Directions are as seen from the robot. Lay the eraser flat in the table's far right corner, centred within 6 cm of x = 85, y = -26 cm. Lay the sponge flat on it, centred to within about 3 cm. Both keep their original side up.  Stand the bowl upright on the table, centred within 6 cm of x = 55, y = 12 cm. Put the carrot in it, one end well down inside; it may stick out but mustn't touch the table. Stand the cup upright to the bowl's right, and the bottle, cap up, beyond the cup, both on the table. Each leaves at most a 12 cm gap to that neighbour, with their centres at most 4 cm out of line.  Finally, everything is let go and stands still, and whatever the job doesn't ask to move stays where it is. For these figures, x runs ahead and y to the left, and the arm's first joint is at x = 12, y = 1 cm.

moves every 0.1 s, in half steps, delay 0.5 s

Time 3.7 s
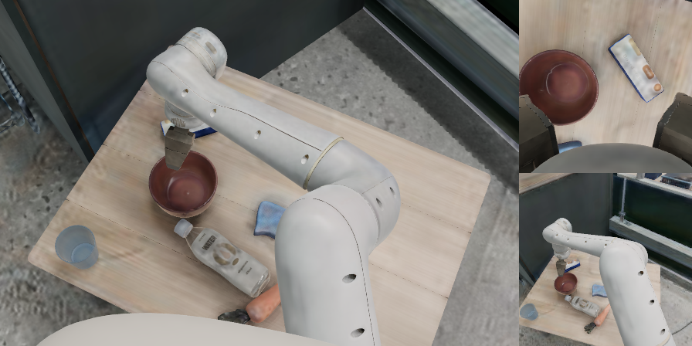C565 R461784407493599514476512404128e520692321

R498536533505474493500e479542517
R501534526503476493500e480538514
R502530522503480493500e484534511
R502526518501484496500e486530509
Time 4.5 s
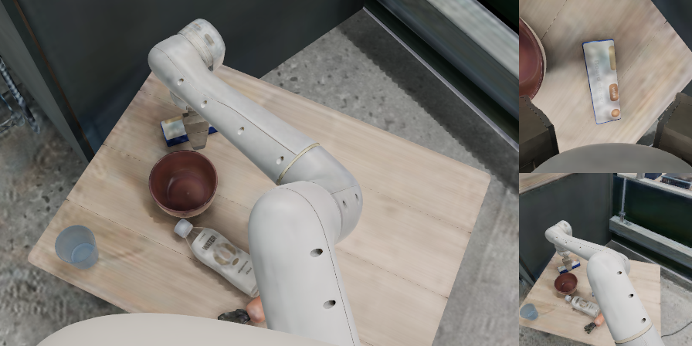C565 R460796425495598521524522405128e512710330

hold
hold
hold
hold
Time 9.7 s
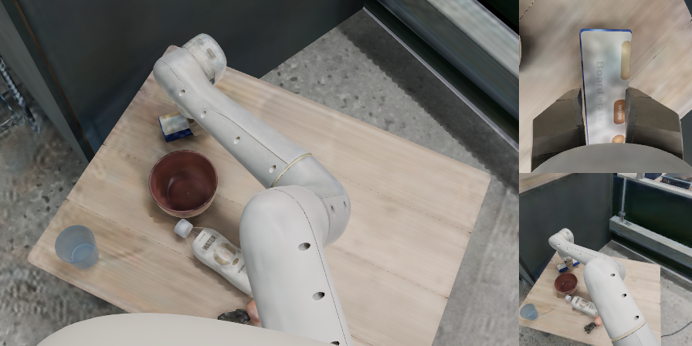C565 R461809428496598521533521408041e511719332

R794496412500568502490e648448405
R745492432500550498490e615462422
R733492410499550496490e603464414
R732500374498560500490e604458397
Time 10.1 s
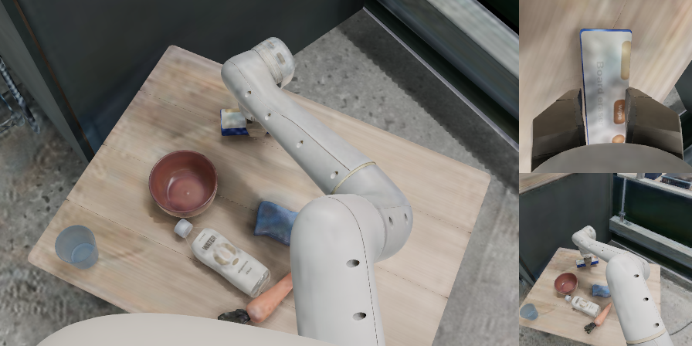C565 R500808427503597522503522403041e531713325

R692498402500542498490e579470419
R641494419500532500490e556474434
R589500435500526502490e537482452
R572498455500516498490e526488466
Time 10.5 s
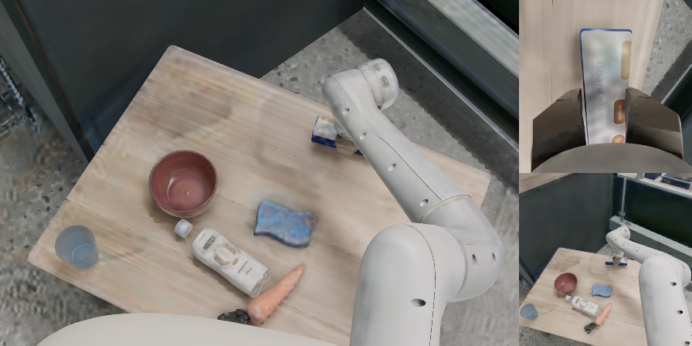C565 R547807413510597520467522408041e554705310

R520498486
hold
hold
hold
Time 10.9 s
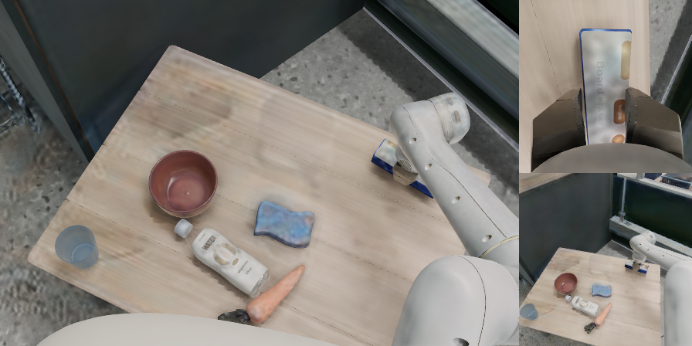C565 R580808394515598515442521421041e567700297

R500504500
R500510500
R500514500
R502514498
R502512498
R502512500
R502512498
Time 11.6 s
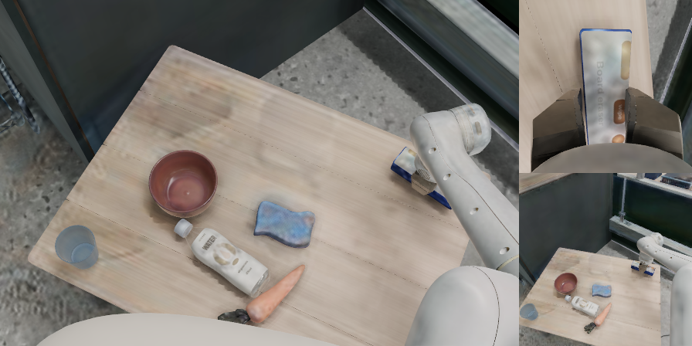C565 R585808391516598515439522424041e570699293

R502512498
R502510500
R500512498
R502512500
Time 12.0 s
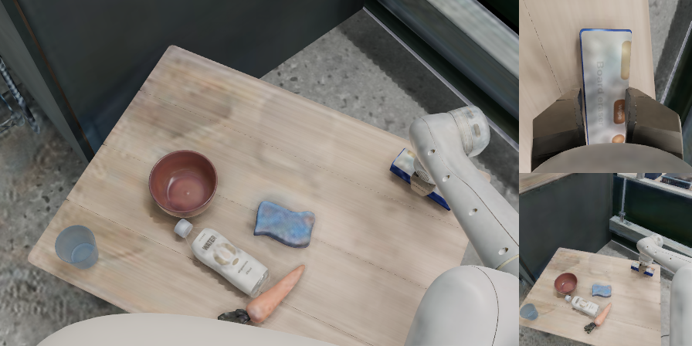C565 R585809391516598515439522424041e570700294

R502512500
R502512500
R500510500
R500508500
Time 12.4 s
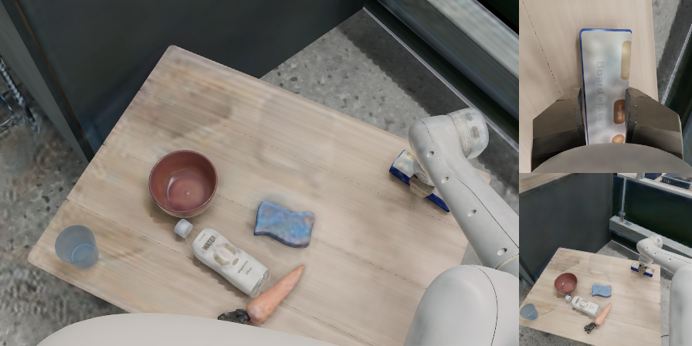C565 R585811391516598515439521424041e570701294

R500508500
R500506500
hold
hold
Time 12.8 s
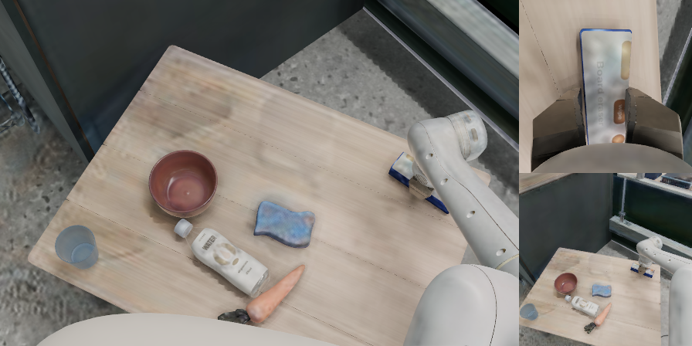C565 R585813391516598515439521424041e570702294

hold
R500502500500500500540
R500502500500500500540
R500502500500500500540
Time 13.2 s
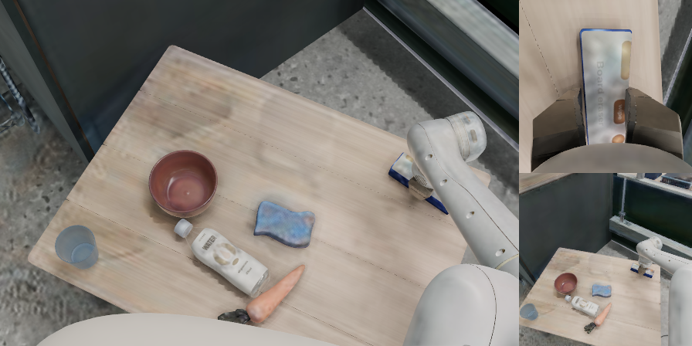C565 R585814391516598515439521424041e570702295

R500500500500500500521
R500498500500500500506
hold
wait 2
R500488500
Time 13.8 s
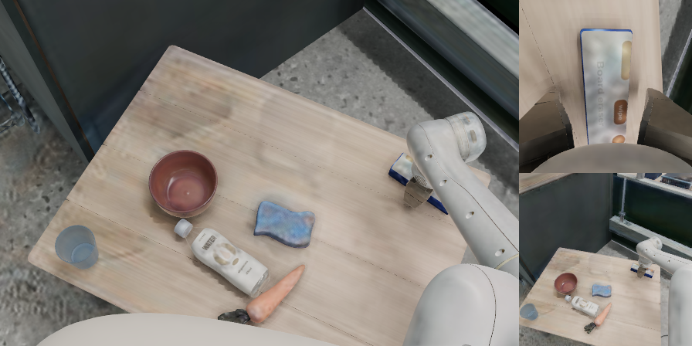C565 R585814391516598515439521424084e570702295

R500476500
R500468500
R500466502
R500468500
R498468500
R498470502
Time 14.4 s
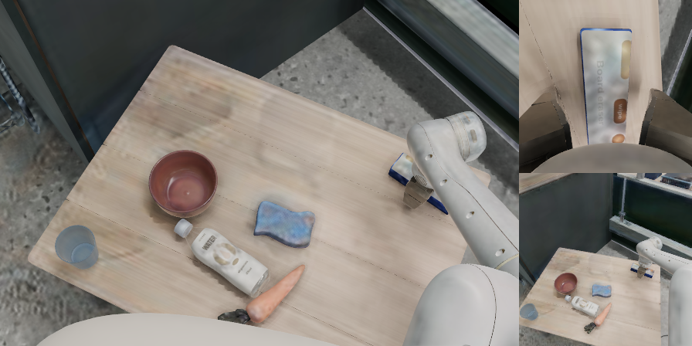C565 R586813391516598515439521424087e570702294

R498482500
R498492500
hold
hold
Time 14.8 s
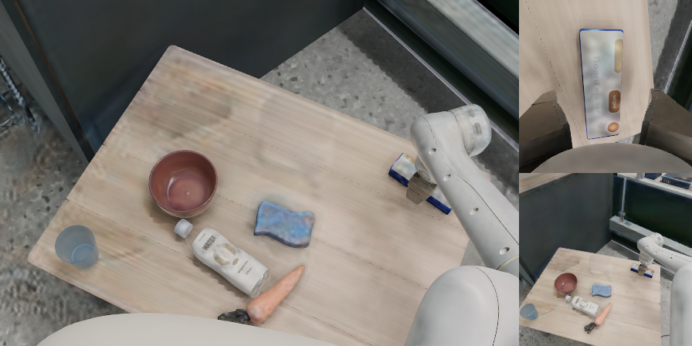C565 R586807390516598514439521424087e570699293

hold
hold
hold
hold
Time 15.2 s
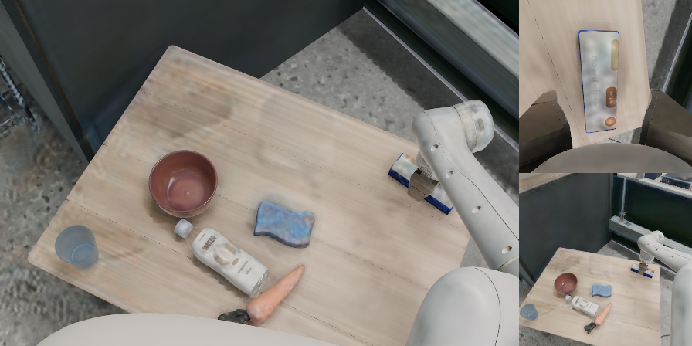C565 R586804391516598515439522424087e570697293

R478502500498496502500e495496503
R412506499500486508500e483482507
R332510495499474516500e470466512
R271506477497466523500e456454517
R250502453495462524500e448448517
R257498429493462524500e447446513
R289496414492466520500e451450510
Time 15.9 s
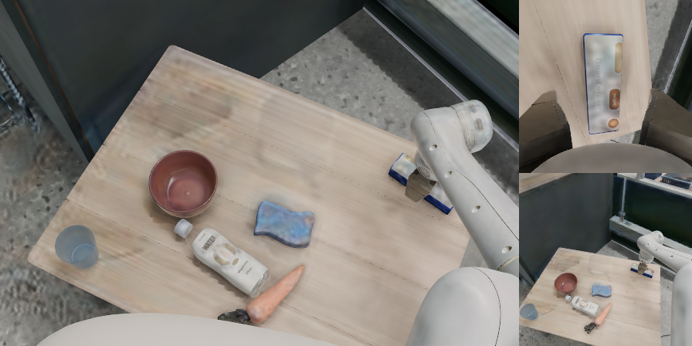C565 R582805390514598515440520423087e569696293

R343494419493474514500e460460506
R405494446495484507500e474474503
R462496481500492502500e488488500
R489498498
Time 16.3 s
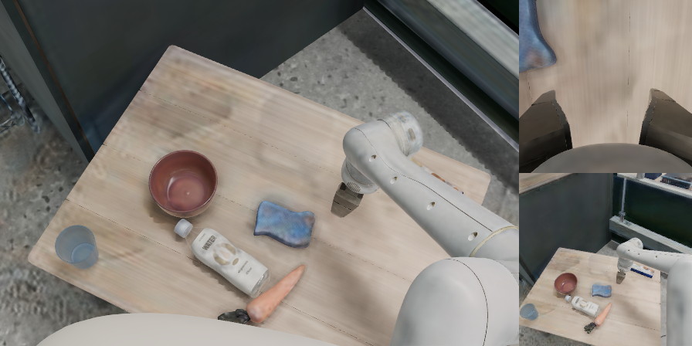C565 R537808382494599512457508410087e561688295

hold
hold
hold
hold
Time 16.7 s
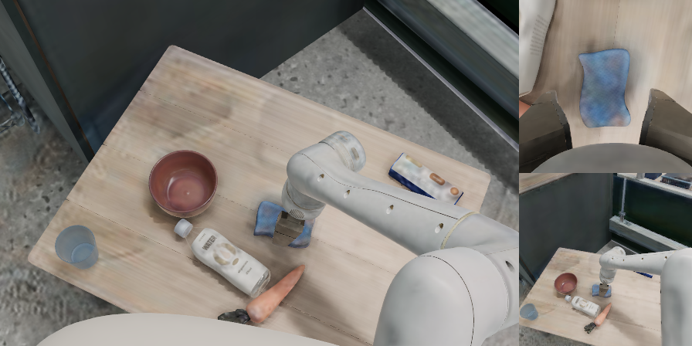C565 R509807369484599506471501404087e555681296

R498508500
R498514500
R500518500
R500520498
R502518500
R502516500
R502514500
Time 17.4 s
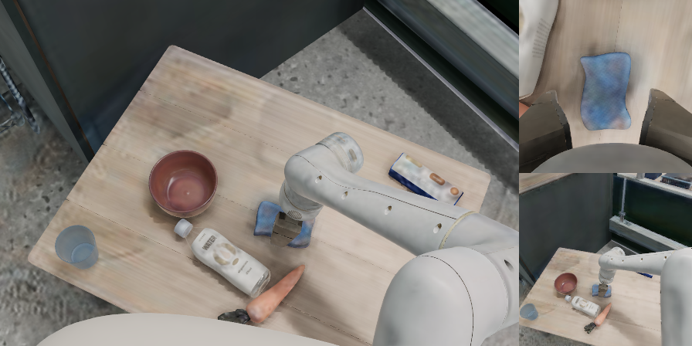C565 R508808369483598507472502404087e554681296

R502514500
R502512500
R502512500
R502512500
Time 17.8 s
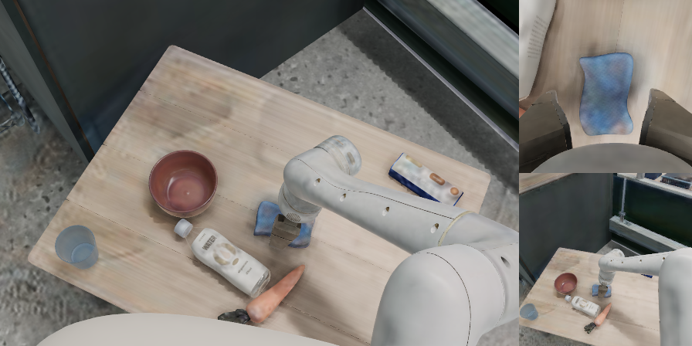C565 R508810369483598506472502404087e554682297

R504512499
R504512499
R502512500
R502512500
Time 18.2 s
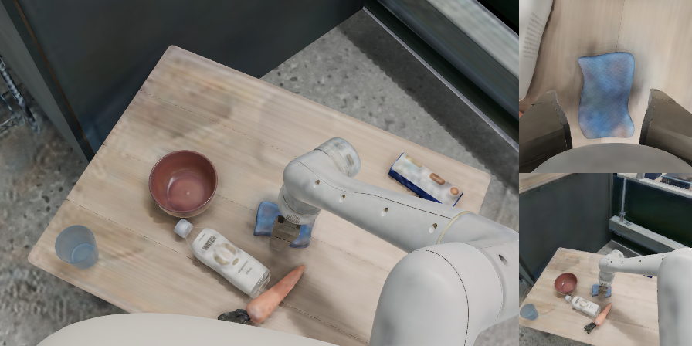C565 R508812369483598506472502404087e554683298

R502512500
R502512500
R502512500
R502508500
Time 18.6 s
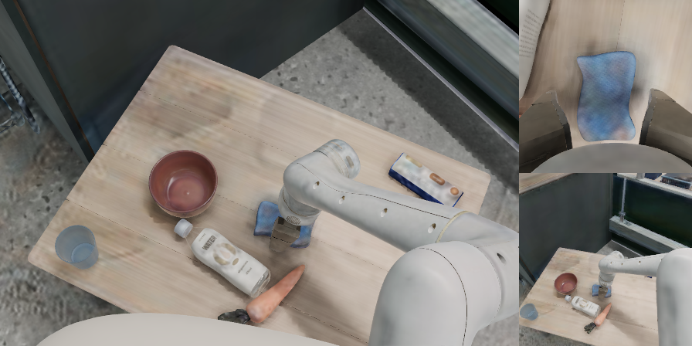C565 R508814369483598506472502404087e554684299

R504506499
R504504499
R502504500
R502504500
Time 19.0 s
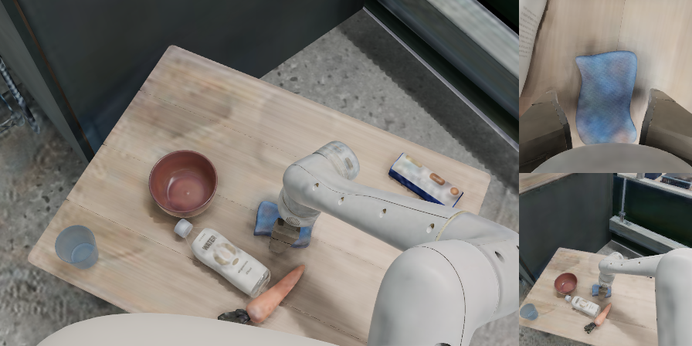C565 R508816369483598506472502404087e554685299

R504504499
R504504499
R502504500
R502504500
R504502499
R504502499
R504504499
R504504499
R504502499
R504502499498500500460
R504504499498500500460
R502504502500502500460
R504502499500502500460
R504502499500502500460
R504502499500500500460
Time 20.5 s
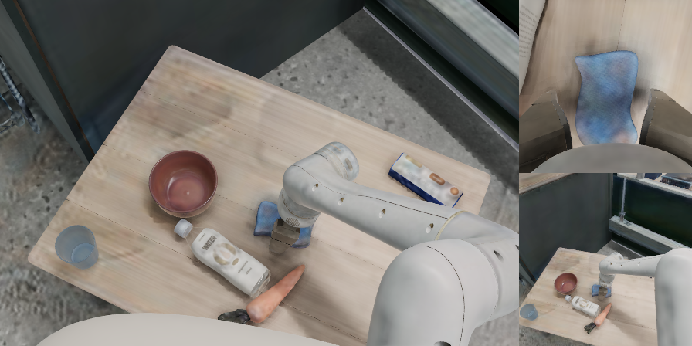C565 R508816369483598506472501404080e554685300

R504502499
R504490499
R504478499
R504470501
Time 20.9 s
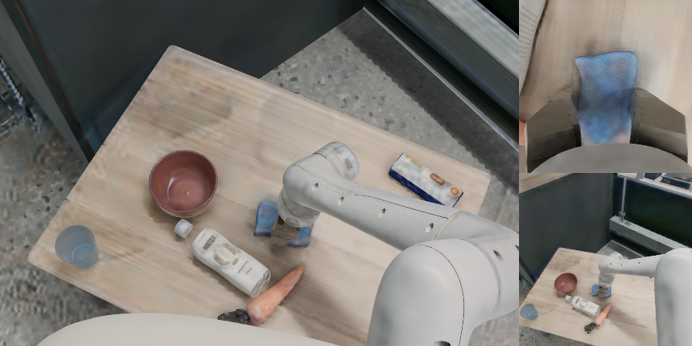C565 R508816369483598506472501404056e554685300

R504474501
R504484501
R504494501
hold
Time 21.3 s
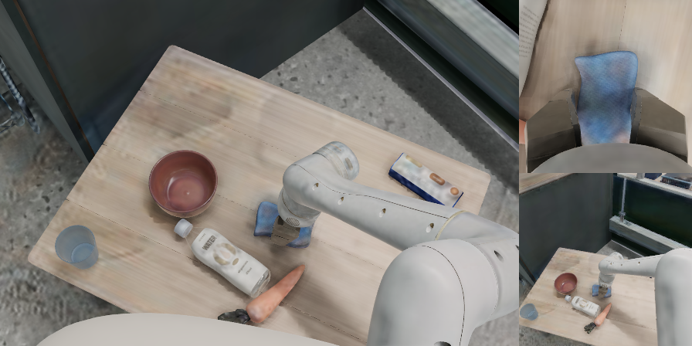C565 R508815369483598506472501404055e554685300

hold
hold
hold
hold
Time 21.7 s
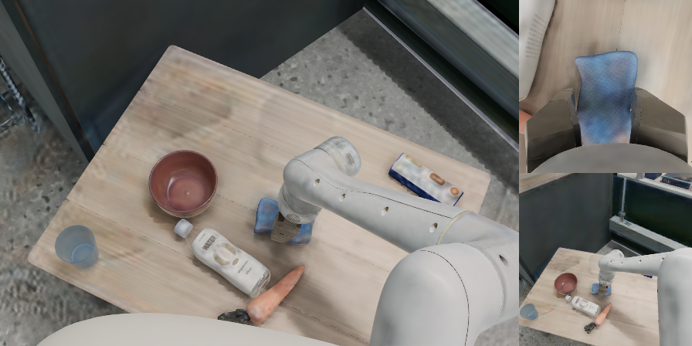C565 R508811369483598506473501404055e554683298

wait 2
R506498507500504500490e500502502
R526494527500510500490e510510500
R557488552500518500490e522522498
R591484567502526500490e533534493
R619482576502532500490e541542490
R646480575500536500490e546550487
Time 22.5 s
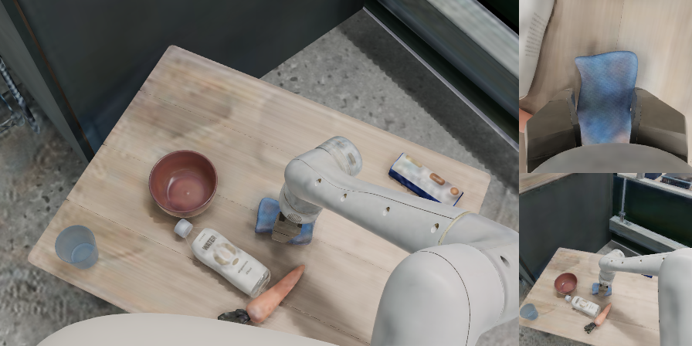C565 R508811369483598506472501404055e555683297

R666478564500540500490e550554484
R681480547500542500490e551554478
R683484526500540500490e548554476
R671488508498538500490e544550477
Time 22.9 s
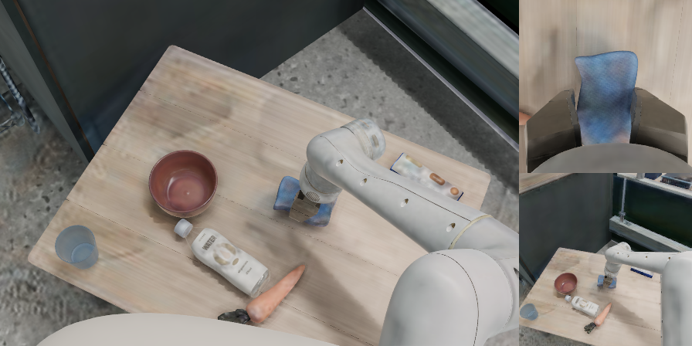C565 R522807380484598509459502409055e559688297

R648492495498532502490e536544478
R614496489500524502490e529534482
R571500490498516500490e518522488
R529502494498506500490e505510497
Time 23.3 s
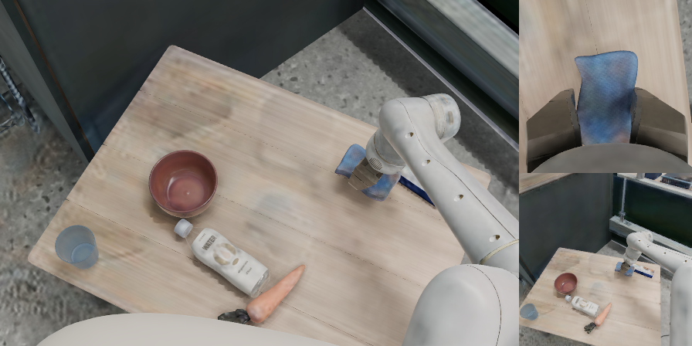C565 R556801392488598513435502424055e568697294

R502504500
hold
hold
hold
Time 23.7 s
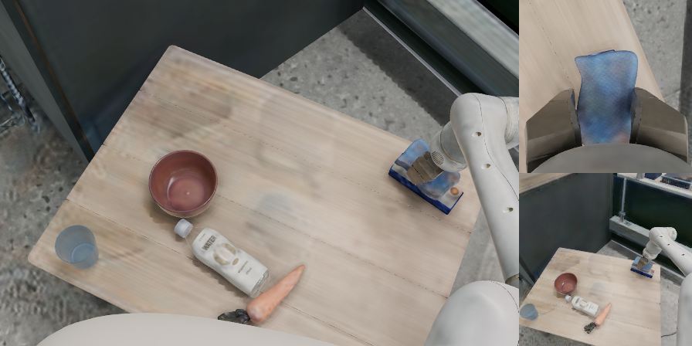C565 R583798391490598515421501439055e575705290

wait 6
R498508502
R498514500
R500516500
R502516500
R502514500
R502512500
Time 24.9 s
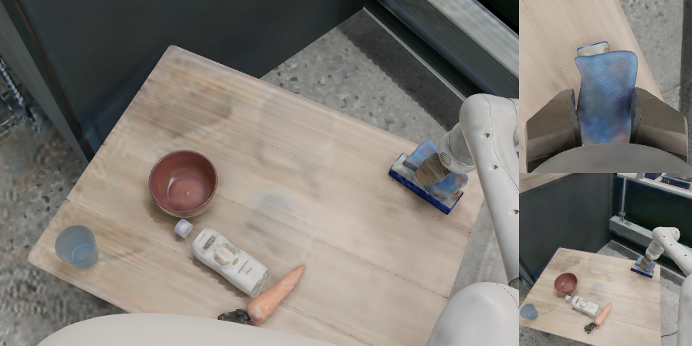C565 R585799391490598514420501440055e576706289

R502510500
R502510500
R502510500
R502508500
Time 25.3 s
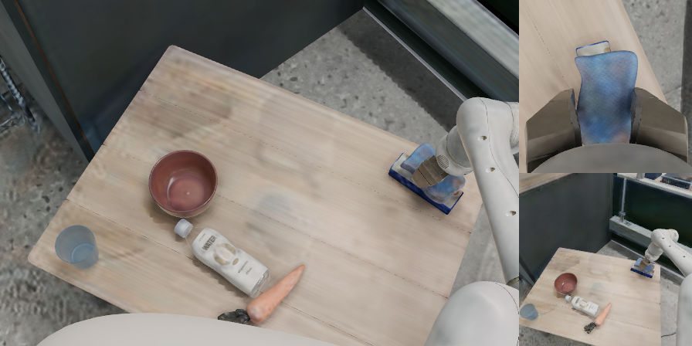C565 R585802391490598514420500440055e576708290

R502508500
R502508500
R502508498
R502508498
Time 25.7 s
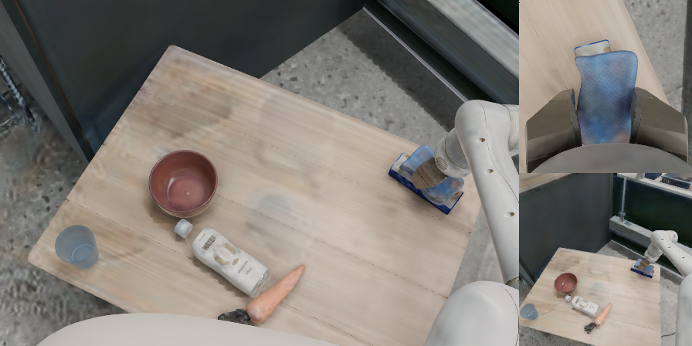C565 R585804391490598514420500440055e576709290

R502508500
R504508499
R504508499
R504506499
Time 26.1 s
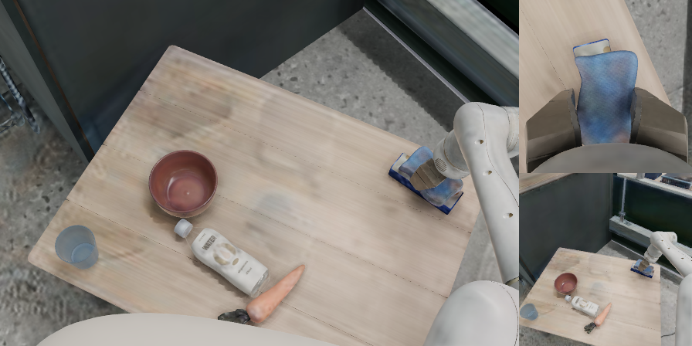C565 R585806391490598514420501440055e576710290

R504504499
hold
hold
hold
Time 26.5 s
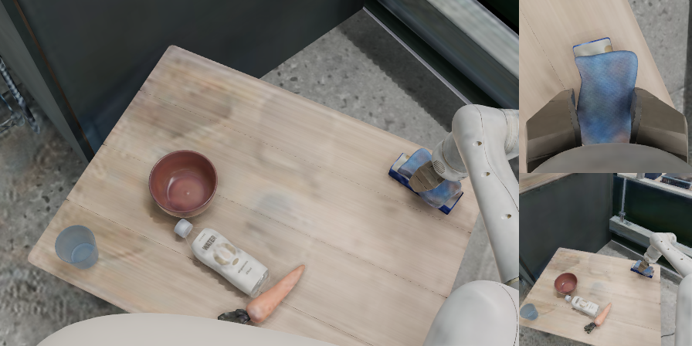C565 R585808391490598514420500440055e576710291

hold
hold
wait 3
R500500500500500500540
R500500500500500500540
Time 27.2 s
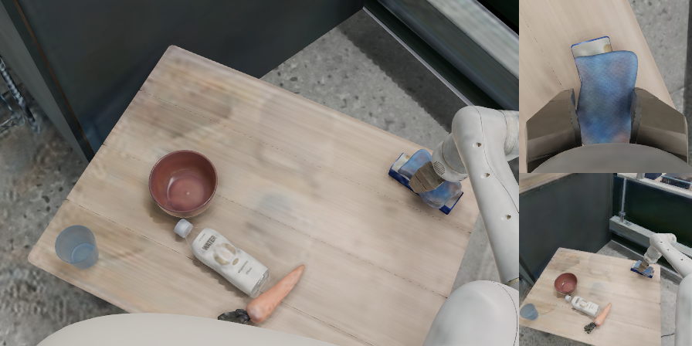C565 R585808391490598514420501440055e576711291

R500500500500500500536
R500500502500500500517
R498500502
R498498500
hold
